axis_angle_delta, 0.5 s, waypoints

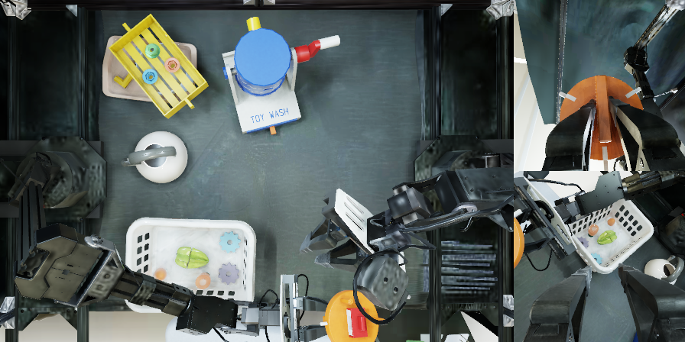R -113 -76 327, -46 67 -58, 65 70 30, 26. L -242 -138 257, 10 -95 28, 97 2 -26, 12. Camera 8 16 870, 1 -1 -100, 0 -100 1

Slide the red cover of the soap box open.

right position: -9.0 -9.4 4.0; rotation: -0.23 -0.71 0.66 38.1; gripper: 2.6
left position: 0.0 0.0 0.0; gripper: 0.0
